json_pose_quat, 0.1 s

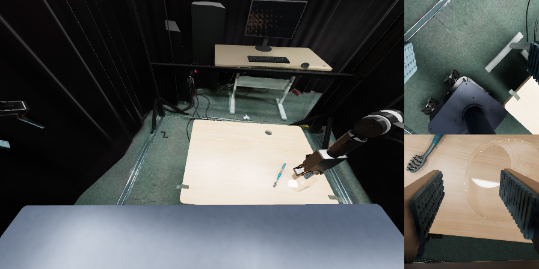R 368 -470 117, 0 0 -100, 6 -100 0, 47. L 355 492 447, 30 -1 -95, 62 -75 21, 84. Base. Camera 108 1 746, 64 0 -77, 0 -100 0
{"right": {"position": [0.368, -0.470, 0.117], "rotation": [0.000, 0.999, 0.032, 0.001], "gripper": 0.047}, "left": {"position": [0.355, 0.492, 0.447], "rotation": [0.059, 0.926, 0.345, 0.140], "gripper": 0.084}, "base": [0.000, 0.000, 0.000]}

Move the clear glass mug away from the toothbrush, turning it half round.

{"right": {"position": [0.365, -0.466, 0.107], "rotation": [0.000, 1.000, 0.014, -0.002], "gripper": 0.036}, "left": {"position": [0.355, 0.492, 0.446], "rotation": [0.060, 0.926, 0.345, 0.140]}}
